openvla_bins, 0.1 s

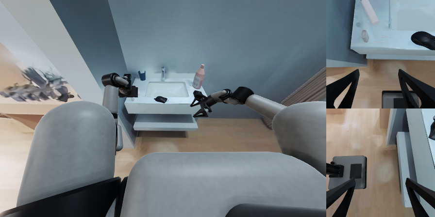R 192 13 579, -67 51 55, 3 -71 70, 89. L -222 -97 646, -1 13 99, 100 -1 1, 71. Base. Camera 565, 0 -70 -72

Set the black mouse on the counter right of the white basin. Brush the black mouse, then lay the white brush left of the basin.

128 128 128 128 128 128 253 128 128 128 128 128 128 205 132 128 128
